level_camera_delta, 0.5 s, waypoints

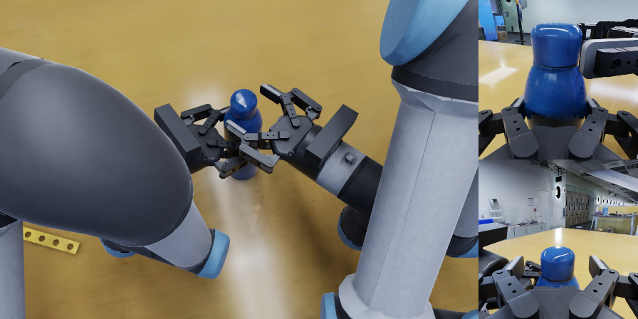R 14 542 371, -78 1 63, 63 -1 78, 80. L 8 614 380, 79 25 56, 57 0 -82, 65. Camera 772, 0 89 46, 100 0 0

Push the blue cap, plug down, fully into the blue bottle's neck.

R534433488475486465505 L500496500500500500460
